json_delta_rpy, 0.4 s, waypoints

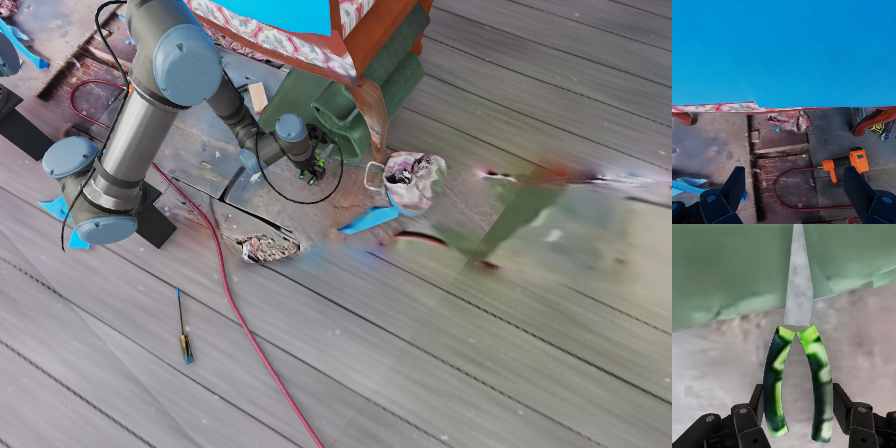R 438 -622 57, 18 0 -98, 0 -100 0, 62. L 367 357 648, 47 -1 -89, -2 -100 0, 88. Camera -56 -1095 1188, 31 24 -92, 56 -83 -3

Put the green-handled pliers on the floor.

{"right": {"position": {"x": -113.7, "y": -28.2, "z": 64.7}, "rotation": {"roll": 0.0, "pitch": 0.5, "yaw": -20.8}, "grip": 0.25}}
